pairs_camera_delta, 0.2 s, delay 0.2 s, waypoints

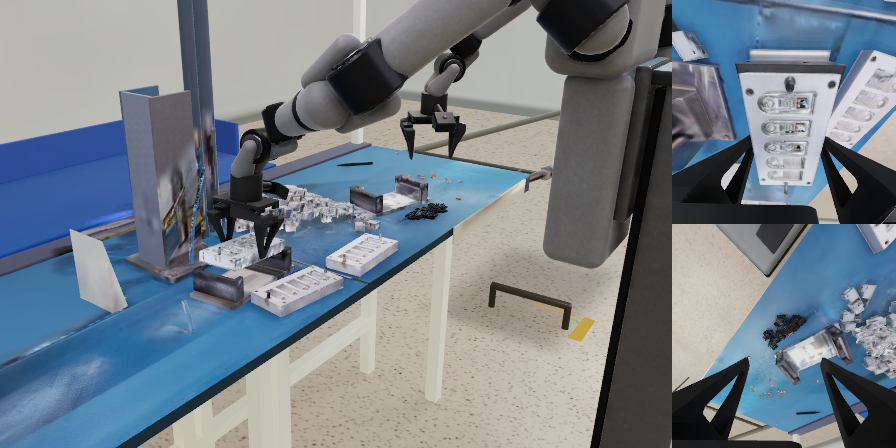R 211 -157 1466, -1 93 37, -99 3 -11, 86. L -163 42 1174, -6 96 28, 87 19 -45, 76. Camera 537, 1 -93 -36

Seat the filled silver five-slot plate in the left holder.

R: position x=+0 y=+0 z=+0 rotation rx=+0.0 ry=+0.1 rz=+0.0 grip=+1 | L: position x=+0 y=+4 z=+0 rotation rx=+2.0 ry=+1.1 rz=-1.4 grip=-41
